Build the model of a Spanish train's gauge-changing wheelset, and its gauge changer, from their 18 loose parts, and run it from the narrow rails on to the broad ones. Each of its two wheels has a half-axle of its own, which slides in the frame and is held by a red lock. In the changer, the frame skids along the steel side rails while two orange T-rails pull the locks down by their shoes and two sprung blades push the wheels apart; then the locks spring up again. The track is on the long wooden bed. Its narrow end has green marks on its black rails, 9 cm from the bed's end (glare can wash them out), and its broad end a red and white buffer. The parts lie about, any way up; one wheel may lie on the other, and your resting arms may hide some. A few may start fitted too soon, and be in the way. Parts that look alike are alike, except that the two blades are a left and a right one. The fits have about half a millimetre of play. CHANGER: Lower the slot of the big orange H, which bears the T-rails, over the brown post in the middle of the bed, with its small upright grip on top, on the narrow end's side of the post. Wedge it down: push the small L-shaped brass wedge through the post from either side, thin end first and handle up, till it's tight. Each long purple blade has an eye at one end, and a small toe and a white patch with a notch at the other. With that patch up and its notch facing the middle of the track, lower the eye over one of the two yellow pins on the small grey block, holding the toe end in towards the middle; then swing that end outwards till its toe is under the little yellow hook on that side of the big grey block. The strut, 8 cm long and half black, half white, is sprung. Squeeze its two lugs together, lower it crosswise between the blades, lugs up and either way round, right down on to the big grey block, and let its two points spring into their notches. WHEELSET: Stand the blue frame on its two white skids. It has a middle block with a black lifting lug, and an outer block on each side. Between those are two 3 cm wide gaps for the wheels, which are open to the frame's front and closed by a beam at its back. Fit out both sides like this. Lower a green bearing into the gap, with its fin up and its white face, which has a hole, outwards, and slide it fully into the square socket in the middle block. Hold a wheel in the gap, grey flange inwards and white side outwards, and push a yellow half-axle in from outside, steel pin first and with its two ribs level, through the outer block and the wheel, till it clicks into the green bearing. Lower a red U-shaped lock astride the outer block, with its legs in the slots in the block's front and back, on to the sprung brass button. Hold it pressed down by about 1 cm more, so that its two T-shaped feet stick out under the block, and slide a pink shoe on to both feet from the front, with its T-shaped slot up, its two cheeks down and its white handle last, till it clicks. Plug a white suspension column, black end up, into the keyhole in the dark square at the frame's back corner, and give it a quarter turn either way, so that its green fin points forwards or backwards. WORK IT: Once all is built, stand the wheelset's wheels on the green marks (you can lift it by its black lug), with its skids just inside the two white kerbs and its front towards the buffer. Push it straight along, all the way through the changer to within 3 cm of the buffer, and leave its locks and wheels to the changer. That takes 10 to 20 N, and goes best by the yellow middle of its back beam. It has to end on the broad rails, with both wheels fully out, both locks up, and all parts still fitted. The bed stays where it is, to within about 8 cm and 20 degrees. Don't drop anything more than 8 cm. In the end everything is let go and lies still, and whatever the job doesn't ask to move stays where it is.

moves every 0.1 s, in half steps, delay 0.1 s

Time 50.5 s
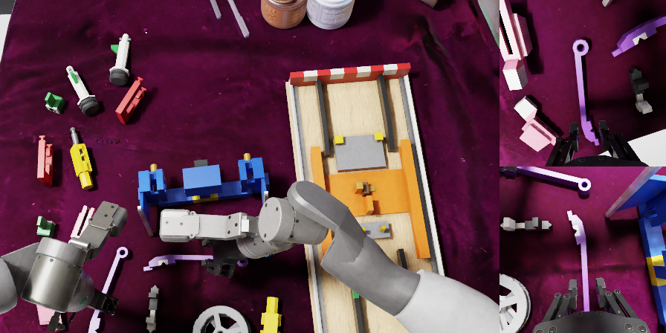C571 R484762300450587501502500600025e583707256 L440761279500600499595499468027e379656248

hold
R490514501
R482524499
R484524497
R488522497
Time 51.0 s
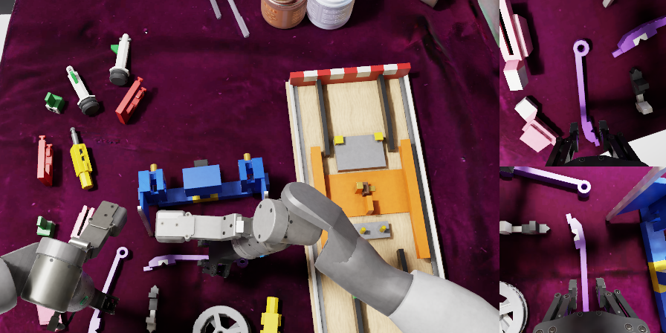C571 R482764300450587501502500600025e581708256 L440761279500600499595499468027e379656248

R490520501
R492516499
R494514498
R494514498
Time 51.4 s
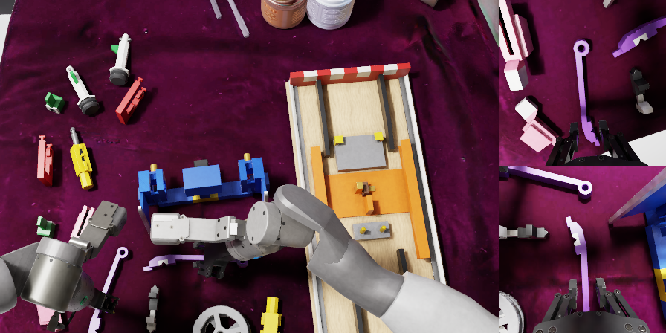C571 R480768300450587501502500600025e579709256 L440761280500600500595499468027e379656248

R494514498
R494514498
R496508498
R498504498
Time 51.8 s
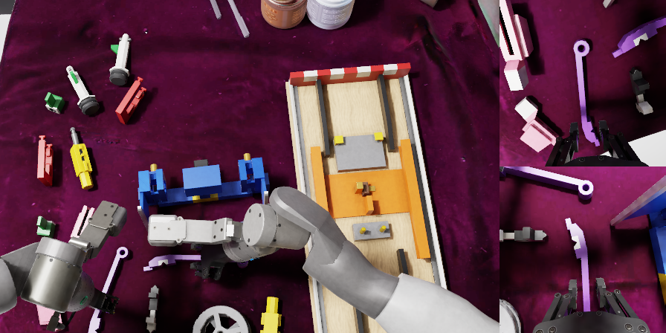C571 R478770300450587501502500600025e577709256 L440761280500600500595499469027e379656248

hold
hold
hold
R500502500500500502475
R500500500500500502475
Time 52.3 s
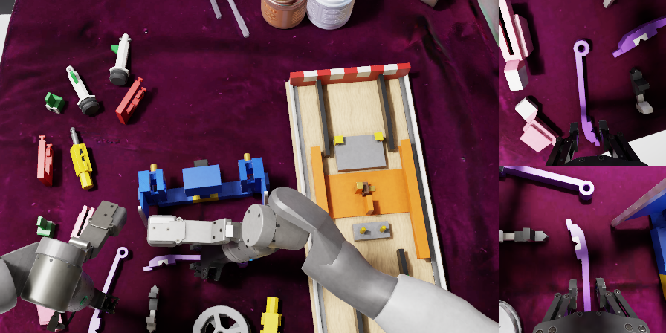C571 R478770300450587501502500600019e577710255 L440761280500600500595499469027e379656248

R502500500500500500487
R504500502500500500493
R502500502500500500493
R502500500498502500493
R504472500500504502493
R504444502502504504493
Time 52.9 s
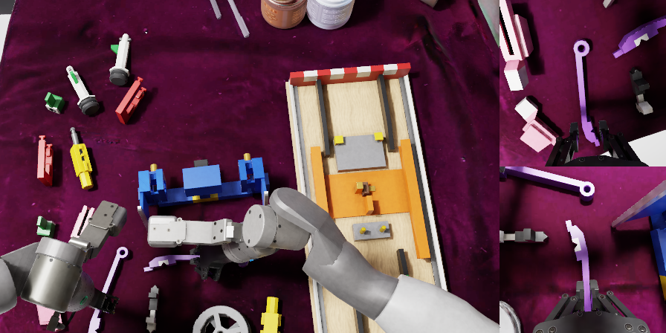C571 R478770300449586501502500600008e578710255 L440761280500600500595499469027e379656248

R510430507507510516493
R523428513509518521493
R524452506507514518493
R524452506505516516493
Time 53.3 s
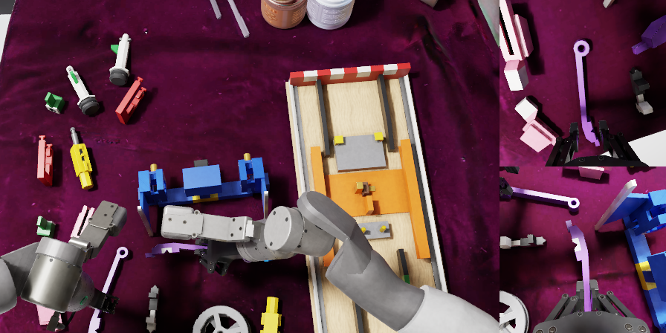C571 R481757302442581510511495599008e584711250 L440761280500600500595499469027e379656248

R533444512505524518493
R529454510503520514493
R530456506501520512493
R535444512501526514493
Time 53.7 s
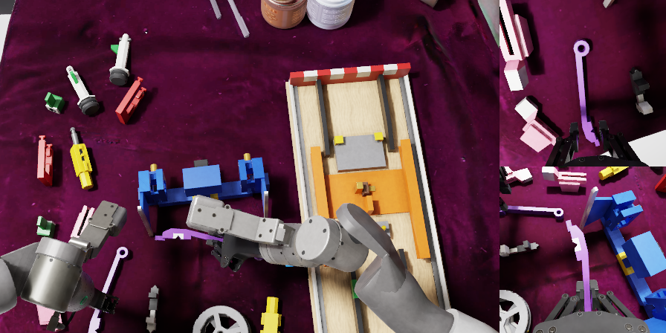C571 R487748304436574521525494597008e589713241 L440761280500600500595499469027e379656248

R531454510501520512493
R535460512500522508493
R547456519499528508493
R537464514499522508493
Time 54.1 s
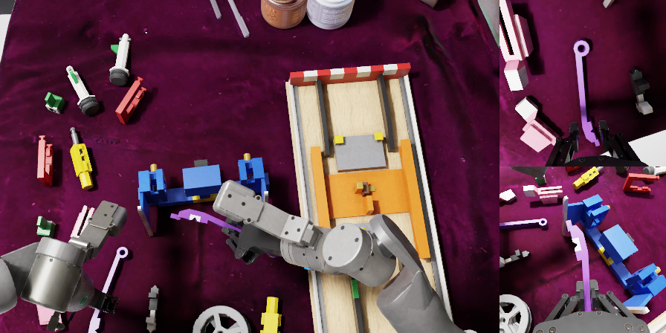C571 R494739307436569532541496591008e591715233 L440761280500600500595499469027e379656248

R543472515498522506493
R555472519496528506493
R547476517498524504493
R547482517498524504493
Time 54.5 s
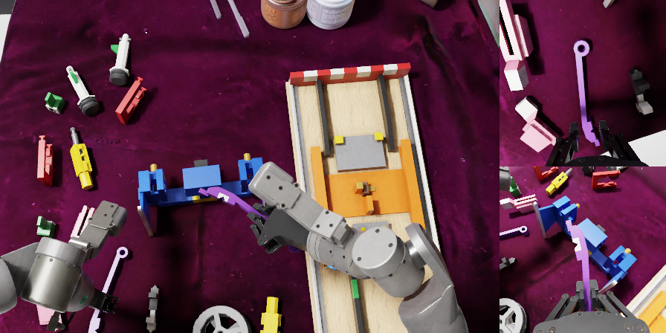C571 R504733311440567543557499582008e590717226 L440761280500600500595499469027e379656248

R557486520496528506493
R549490517496522504493
R551496517494524500493
R566496524492530497493
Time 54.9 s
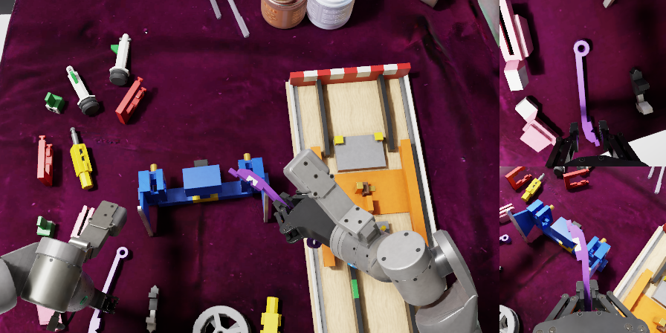C571 R512731314444566550569503573008e589718221 L440761280500600500595499469027e379656248

R565498522494526494493e572452526
R574502525492530493493e551462515
R574504527492530495493
R551502521496520498493
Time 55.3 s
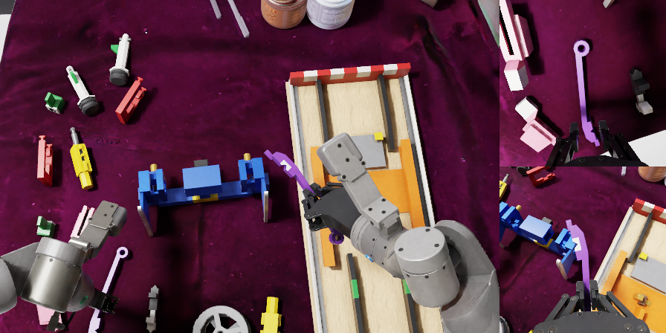C571 R525731319457570556582506556008e602710224 L440761280500600500595499469027e379656248

R553510521496522498493
R561516520492528497493e504498500
R549514517492522499493e508492503
R547518519492522497493
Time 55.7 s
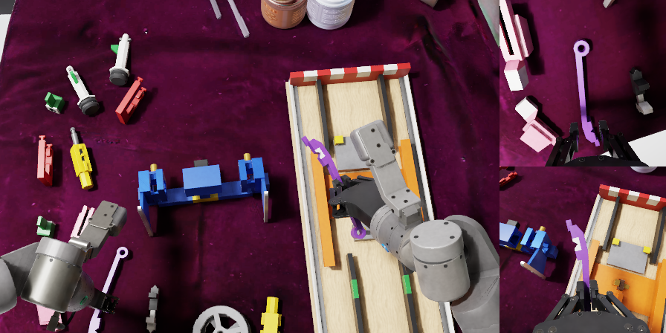C571 R536734322468574559591507541008e602710223 L440761280500600500595499469027e379656248

R558528522490526493493
R541522517492520497493e501498512
R539528518492520497493e503494516
R549540519488524493493
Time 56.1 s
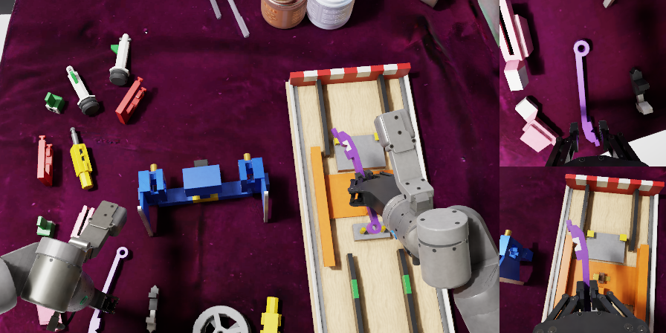C571 R546739326480579559597506525008e600711225 L440761280500600500595499469027e379656248

R537536514490520495493
R529532512492518497493e507492518
R531534512492520497493e515484523
R535534512492518495493
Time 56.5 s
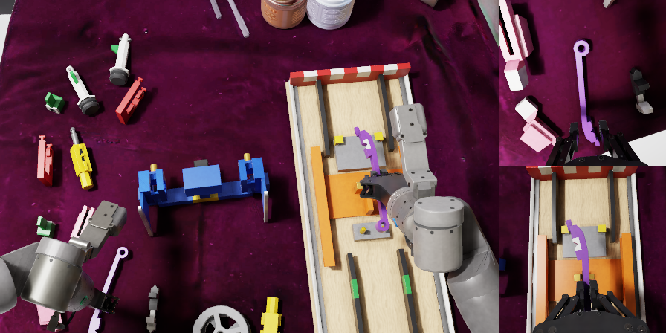C571 R554746329492583555599503510008e599711228 L440761280500600500595499469027e379656248

R521524509494512496493
R508522505496508498493e517482517
R502520504498506500493e527474518
R508518501
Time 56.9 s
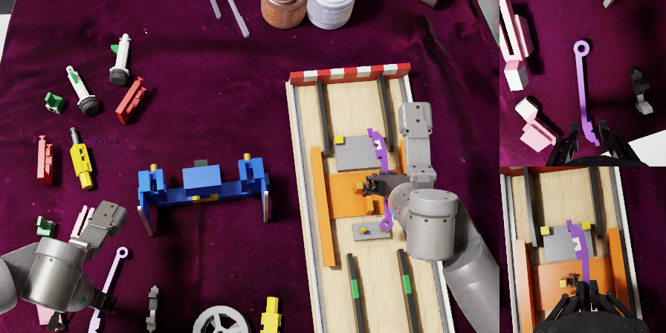C571 R557752330499585552600501500008e601709231 L440761280500600500595499469027e379656248

R504514502498502498493
R504514502
R500512502498502500493e515484513
R502512502498504500493e519480515
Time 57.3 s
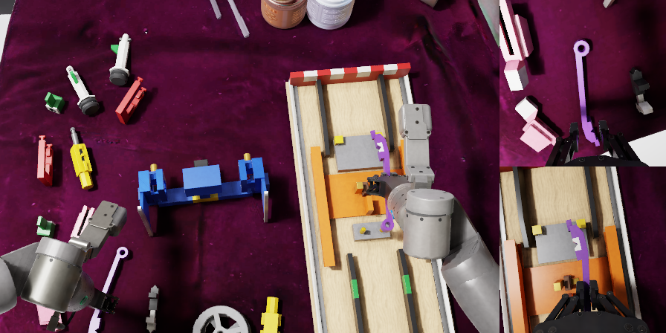C571 R558755331500586551600500499008e602708232 L440761280500600500595499469027e379656248

R506510504
R502508500
hold
hold
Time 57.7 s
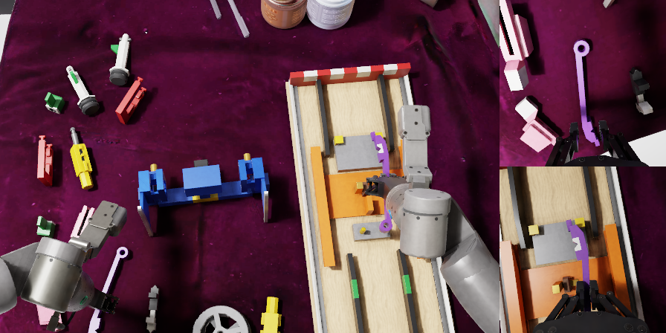C571 R559757331501586550600500497008e604705234 L440761280500600500595499469027e379656248

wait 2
R500504502
R500508504
R500512502
R500512502
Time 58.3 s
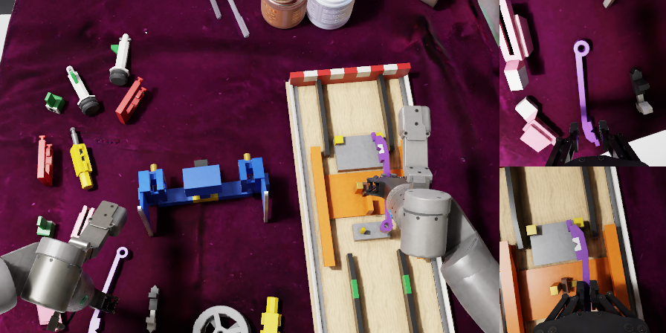C571 R559758331502586550600500497008e605705234 L440761280500600500595499469027e379656248

R500510500e508490505
R498510500e508490505
R500510500
R500510500
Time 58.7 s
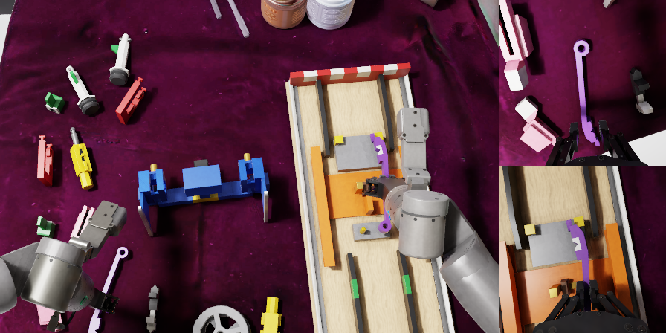C571 R559761331501586550600500497008e605704234 L440761280500600500595499469027e379656248

R500512500
R500514500
R500510498
R500510498
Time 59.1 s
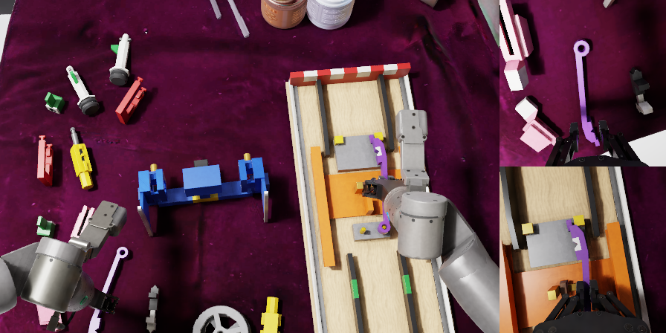C571 R559763331501586550600500497008e605705234 L440761280500600500595499469027e379656248

R500512500
R500512498
R504506498498504500493
R506502500498510500493
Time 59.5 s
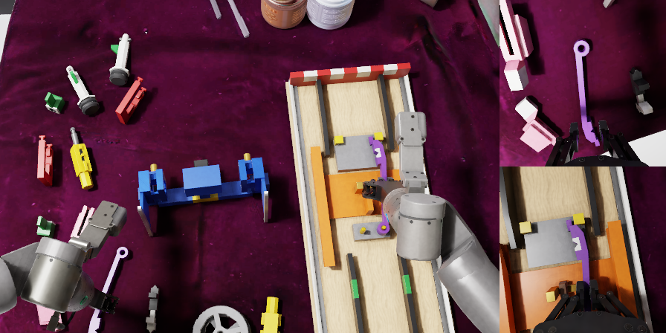C571 R559764331502586550600500497008e605705234 L440761280500600500595499469027e379656248

R508500500498512500493
R508500498500510502493
R504500498500506502493
hold
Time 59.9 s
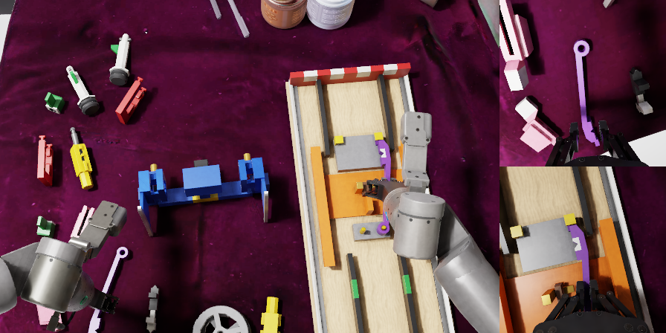C571 R560765331504587550599501490008e604706234 L440761280500600500595499469027e379656248

hold
hold
hold
R502500500500500500517
R502500500500500500517
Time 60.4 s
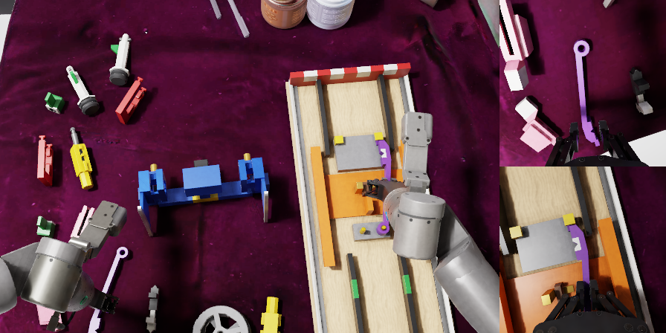C571 R560765331505587550599501489009e604706234 L440761280500600500595499469027e379656248

R500500500500500500513
hold
hold
hold
